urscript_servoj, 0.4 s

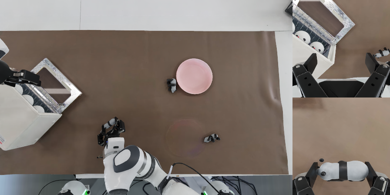R joints 52 24 6 -112 -85 152 94, 409 180 60, 66 26 -70, 53 -83 19, 80. L joints -5 3 2 -91 -2 89 1, 556 413 325, -9 -2 -100, -1 -100 2, 88. Camera 448 -7 879, 11 0 -99, 0 -100 0
servoj([0.9128, 0.4205, 0.0991, -1.9517, -1.4770, 2.6518, 1.6492]) # right
rq_move(23) # right
servoj([-0.0844, 0.0541, 0.0265, -1.5843, -0.0274, 1.5603, 0.0129]) # left
rq_move(0) # left

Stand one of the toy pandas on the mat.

servoj([0.9256, 0.4884, 0.0931, -1.9143, -1.5627, 2.6926, 1.7280]) # right
rq_move(140) # right
